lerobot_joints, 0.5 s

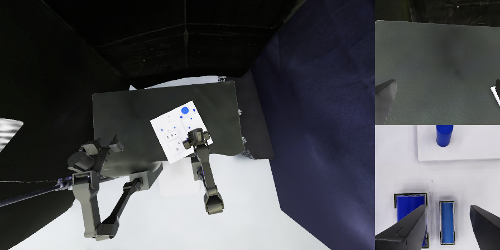R joints 0 76 47 -43 -5 -13, 271 -235 78, 31 9 -95, 24 -97 -1, 36. L joints 0 70 74 -44 -1 0, 354 251 291, 78 1 -63, 1 -100 -1, 86. Camera 295 -185 918, 9 -2 -100, -17 -98 0
{"right_j1.pos": 0.1, "right_j2.pos": 75.7, "right_j3.pos": 46.8, "right_j4.pos": -43.0, "right_j5.pos": -5.1, "right_j6.pos": -13.1, "right_grip.pos": 42, "left_j1.pos": -0.2, "left_j2.pos": 70.0, "left_j3.pos": 74.4, "left_j4.pos": -43.6, "left_j5.pos": -1.1, "left_j6.pos": -0.3, "left_grip.pos": 100}

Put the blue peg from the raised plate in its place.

{"right_j1.pos": 6.2, "right_j2.pos": 93.6, "right_j3.pos": 63.4, "right_j4.pos": -44.9, "right_j5.pos": -0.1, "right_j6.pos": 0.7, "right_grip.pos": 41, "left_j1.pos": -0.2, "left_j2.pos": 70.0, "left_j3.pos": 74.4, "left_j4.pos": -43.6, "left_j5.pos": -1.1, "left_j6.pos": -0.3, "left_grip.pos": 100}
